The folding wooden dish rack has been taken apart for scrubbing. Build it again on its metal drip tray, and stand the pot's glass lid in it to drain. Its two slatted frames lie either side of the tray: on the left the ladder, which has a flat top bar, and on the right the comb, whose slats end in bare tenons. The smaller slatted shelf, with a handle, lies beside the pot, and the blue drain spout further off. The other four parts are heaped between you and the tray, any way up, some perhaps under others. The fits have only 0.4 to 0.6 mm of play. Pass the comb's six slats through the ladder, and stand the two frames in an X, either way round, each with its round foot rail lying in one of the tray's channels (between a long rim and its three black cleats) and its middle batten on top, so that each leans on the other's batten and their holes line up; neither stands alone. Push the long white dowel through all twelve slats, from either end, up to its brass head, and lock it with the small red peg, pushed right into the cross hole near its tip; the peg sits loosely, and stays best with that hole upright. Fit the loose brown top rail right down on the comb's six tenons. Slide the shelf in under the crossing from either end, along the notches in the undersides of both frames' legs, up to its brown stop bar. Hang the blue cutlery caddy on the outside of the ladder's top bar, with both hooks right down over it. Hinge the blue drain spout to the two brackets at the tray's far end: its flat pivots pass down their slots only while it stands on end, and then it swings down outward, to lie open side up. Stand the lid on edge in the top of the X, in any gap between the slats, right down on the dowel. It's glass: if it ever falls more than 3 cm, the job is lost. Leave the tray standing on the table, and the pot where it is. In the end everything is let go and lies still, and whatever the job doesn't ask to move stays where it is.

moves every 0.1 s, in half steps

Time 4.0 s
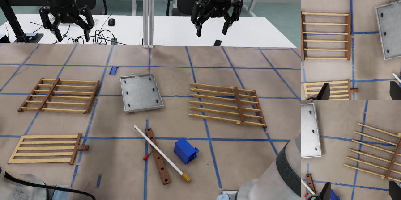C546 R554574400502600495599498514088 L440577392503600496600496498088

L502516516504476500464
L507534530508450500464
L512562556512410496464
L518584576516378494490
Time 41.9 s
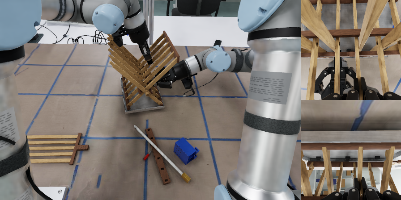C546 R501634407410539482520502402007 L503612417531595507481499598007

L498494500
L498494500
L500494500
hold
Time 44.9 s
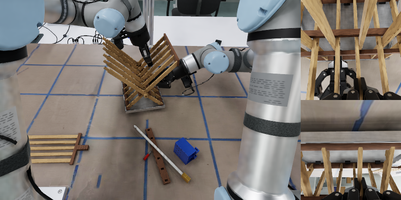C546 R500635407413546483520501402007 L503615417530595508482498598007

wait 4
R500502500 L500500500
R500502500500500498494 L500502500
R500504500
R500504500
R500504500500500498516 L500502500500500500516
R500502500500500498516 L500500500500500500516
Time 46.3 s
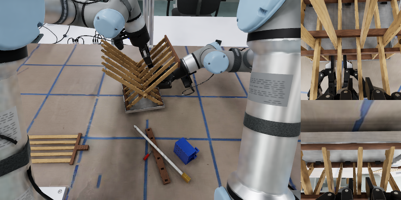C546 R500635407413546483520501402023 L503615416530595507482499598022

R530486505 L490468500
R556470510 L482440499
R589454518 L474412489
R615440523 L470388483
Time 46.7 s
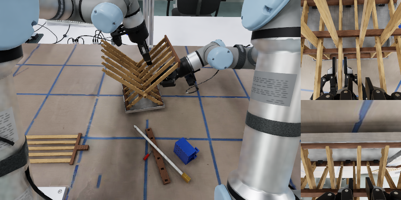C546 R506633408413547483520501402023 L501610416530595507482499598022

R629432524 L475396457500502500520
R637428526 L484408434500504500520
R621434523 L501440392498508498520
R605444519 L516468353496510498520
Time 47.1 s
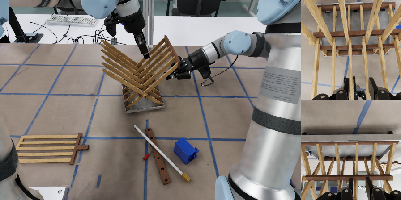C546 R521625411413547483520501402023 L499599409530595506483499599038

R572460512 L531490323494514498510
R546476507 L538502305492514498500
R524486503 L542510295492514498500
R512494502 L544512291492514498500
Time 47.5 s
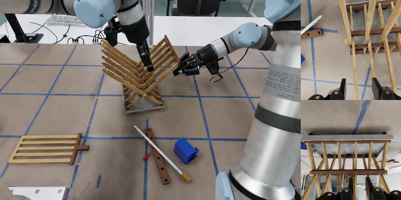C546 R527621412413547483520501402023 L503598390531595502488502599042

R506496502 L544514289492514498500
L544516289492516498500
L542516299492514498500
L541514307492514498500
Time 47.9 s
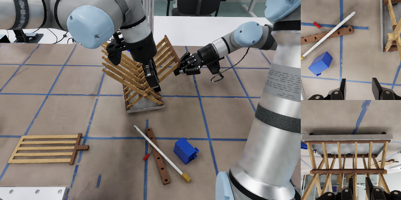C546 R528621412413547483520501402023 L508600365531595497494505600042

L532512341492512498500
L526510371494510498500
L516506414496506500500
L511504448
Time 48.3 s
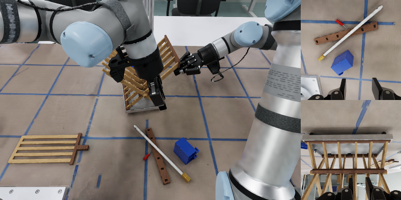C546 R528620413413547483520501402023 L512602346532595492499509600042

L505502472
L502500486
L500500492
L500500496
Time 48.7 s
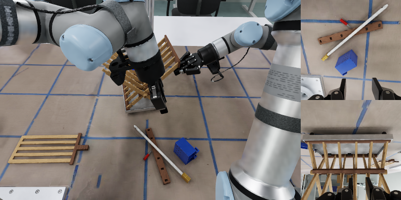C546 R528620413413547483519501402023 L513602343531595492499509600042

hold
hold
hold
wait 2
R499502462512492496508 L482500505512518488460
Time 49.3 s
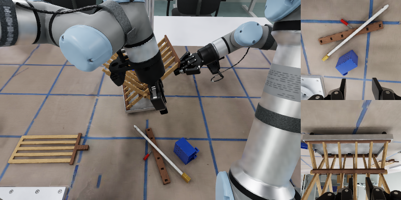C546 R528620413413547483520501402023 L513602343531595492500509600042

R502502426526486491508 L466500509523536477460
R502502374546474483508 L444498516541558465460
R505502334559464478508 L426498518555574456490
R507502308571452474500 L417498520567584454468
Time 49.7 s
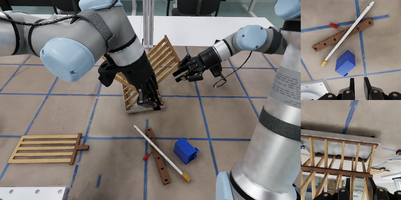C546 R528621400417554483529515405031 L507602344542591497520494598011

R506504292577444470500 L411498523577588452482
R508504284579436468500 L411498523585588454500
R508506280581432466500 L411498523589586455500
R510506282581426464500 L413498520595582457500
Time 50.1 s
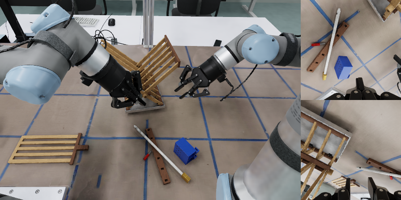C546 R529621374430569484554538425031 L496602347560580506548458577000

R510506284581420462500 L415500520599578457500
R510506298577416460500 L415516520599572461500
R511506310573410458500 L413534522597566463500
R511506326567406458500 L421546520585554470500
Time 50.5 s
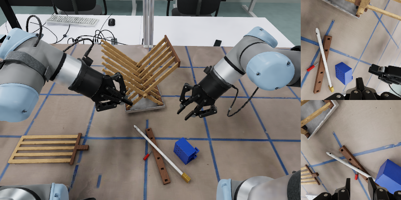C546 R530621352445582488578546457031 L488602348572568512557431545000

R511504338563402456500 L429554520573542474500
R510506352559398454500 L446546516553528480500
R510506362555394452500 L464532511536518487500
R510522372549396451500 L480518507520508493500
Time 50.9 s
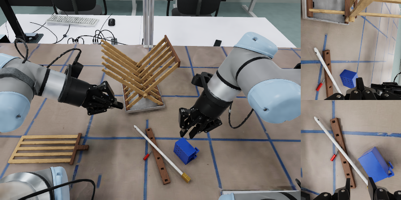C546 R531622330469595493594532510031 L480608350581556517554417514000

R511538380545398453500 L490510504510504496500
R511564392539406455500 L496504502
R509588402533412459500
R508590424523430465500
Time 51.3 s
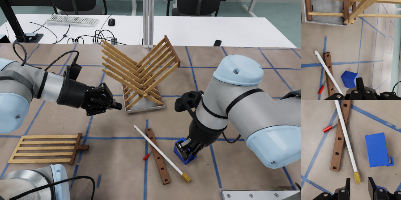C546 R532629317489599501586509550031 L479609351582554517553416510000

R506588440517446474500
R505564462509464482500
R503542476506480490500
R502522488502488494500
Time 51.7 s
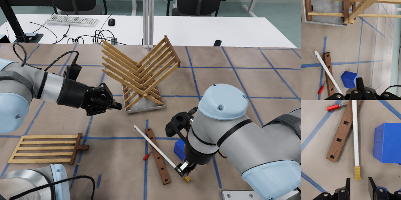C546 R532637311497600505576499565031 L479609351582554517553416510000

R502512494502494496500
R500506498
hold
hold
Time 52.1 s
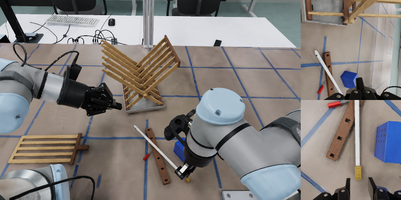C546 R532638310498600505575498567031 L479609351582554517553416511000

hold
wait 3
R500522502
R502546502
R502562504
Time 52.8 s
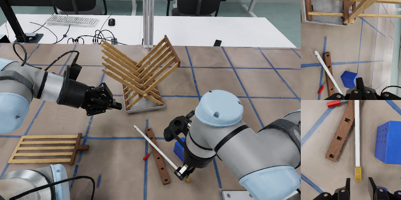C546 R532640311499600505575497567031 L479609351582554517553416511000

R502570504502500498500
R500564502
R500558502
R500550502
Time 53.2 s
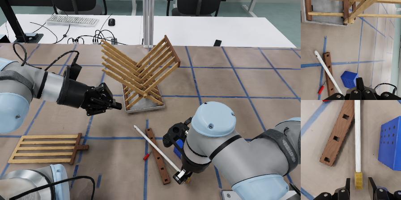C546 R532647311499600506575497566030 L479609351582554517553416511000

R500544502
R500532500
R500522500
R500512500
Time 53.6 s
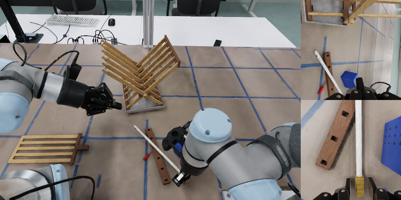C546 R532652311499600506575496566030 L479609351582554517553416511000

R500506500
R500502500500500500470
R502502500500500500470
R502500500500500500470
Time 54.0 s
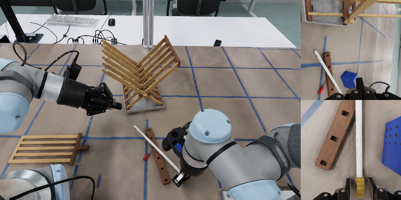C546 R532653311499600506575496566025 L479609351582554517553416511000

hold
R500500500500500500481
R500500500500500500488
R500500500500500500488
R500500500500500500488
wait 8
R500474500
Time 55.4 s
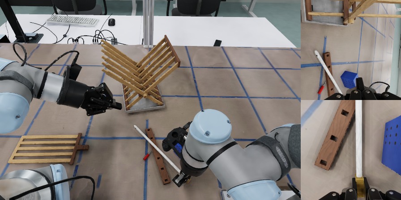C546 R532653311500600506575496566013 L479609351582554517553416511000

R500448500
R494424500500504500490
R490408500500506500490
R468404497498524502490
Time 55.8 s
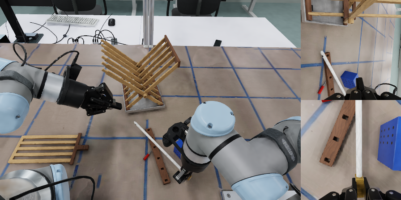C546 R532646311500600506576496565013 L479609351582554517553416511000

R448406495496540502490
R418416490494562502490
R394424487490582502490
R392440495490582502490
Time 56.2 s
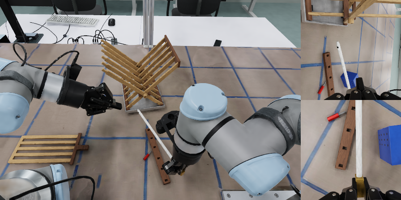C546 R525636311500600504586498551013 L479609351582554517553416511000

R396452501490576502490
R420466516494556500490
R441478528496538500490
R463488525498522500490
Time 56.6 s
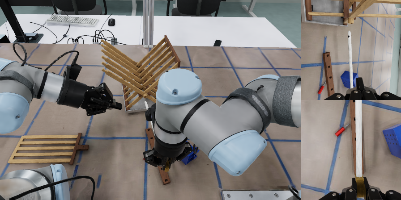C546 R514631312500600501597500523013 L479609351582554517553416511000

R479494521498512500490
R488496512
R494498506
R496498504
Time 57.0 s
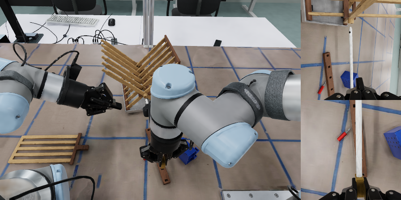C546 R512630313500600500598500519013 L479609351582554517553416511000

hold
hold
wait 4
R502502502 L498468512
R502502504502498500490 L499436524500502500500
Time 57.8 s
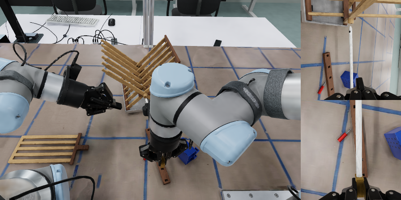C546 R511630314500600500598500519013 L479608351582554517553416511000

R502502504 L497388542498504500500
L498350556
R500502506 L496330570496506498500
R500502510 L496320580496506498500
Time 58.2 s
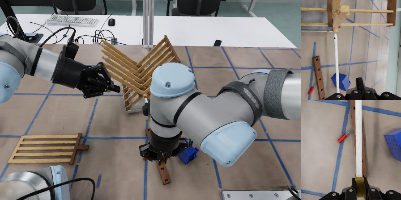C546 R511630314500600501598500519013 L479593358583554515553416510000

R498502514 L495332598496508498500
R498500516 L493346614494510496500
R497500518 L492372640494512496500
R497498520 L491396660494514496500
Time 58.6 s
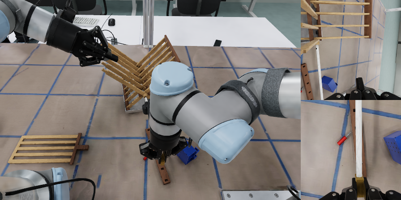C546 R511630316500600500598500519013 L478574371584554511553416510000

R495498520 L489424680492516494500
R495498520 L489446694492516494500
R496500516 L490470702492518494500
R496500512 L488486708490518494500
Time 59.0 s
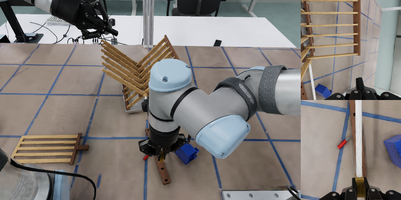C546 R511630318500600500598500519013 L476566393585552504552415510000

R498500506 L488506710490518494500
R498500504 L488520710490518494500
L490546698490518494500
L489566686492516494500
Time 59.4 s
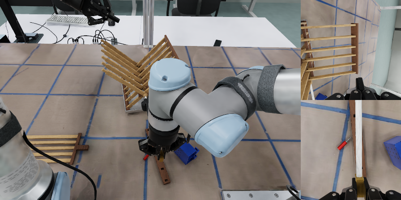C546 R511630319500600501598500519013 L474568418586550495550414509000

L491596662492514496500
L492620644494512496500
L493650618496510498500
L495672598496508498500
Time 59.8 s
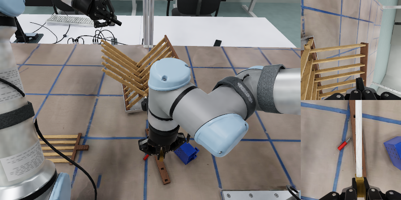C546 R511630319500600501598500520013 L473578435587549490550414509000

L496688584498506498500
L496698574
L504688560498504498500
L509674546
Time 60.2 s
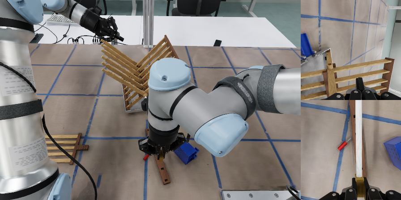C546 R510630319500600501598500520013 L473603445587548487549413509000

L525640519
L538608497
L553580474
L561560460
